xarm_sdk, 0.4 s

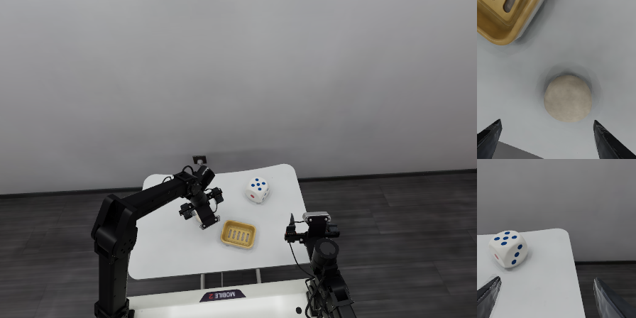R 242 -301 185, 97 -3 -25, -4 -100 -2, 83. L 355 49 87, 11 -11 -99, -36 92 -15, 82. Camera -88 -61 952, 62 -4 -79, -9 -100 -2
right.set_servo_cartesian([241.6, -300.9, 185.4, -175.4, -75.2, -6.8])
right.set_gripper_position(850)
left.set_servo_cartesian([354.6, 49.1, 87.0, -171.6, 3.8, -158.3])
left.set_gripper_position(838)

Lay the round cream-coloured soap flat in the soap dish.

right.set_servo_cartesian([241.6, -300.9, 185.5, -175.3, -75.3, -6.9])
left.set_servo_cartesian([356.1, 60.4, 80.9, -177.9, 0.7, -162.2])
left.set_gripper_position(840)
